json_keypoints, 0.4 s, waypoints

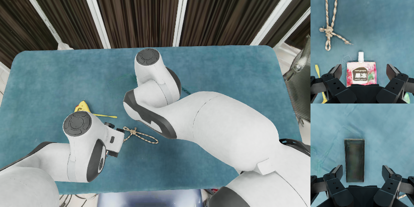R 596 66 71, -1 -1 -100, -78 -63 1, 74. L 394 231 82, 0 -1 -100, -98 22 0, 85. Camera 267 44 878, 36 0 -93, 2 -100 0
{"right": {"points": [597.1, 67.6, 191.4, 632.9, 95.8, 70.8, 559.8, 36.3, 72.1]}, "left": {"points": [393.4, 232.7, 202.2, 342.4, 242.6, 82.0, 444.8, 219.7, 82.4]}}

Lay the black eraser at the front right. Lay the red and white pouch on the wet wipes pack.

{"right": {"points": [610.2, 77.9, 190.7, 645.8, 107.9, 70.4, 573.1, 47.7, 70.9]}, "left": {"points": [399.5, 225.5, 193.3, 348.6, 235.9, 73.1, 451.3, 214.1, 73.6]}}
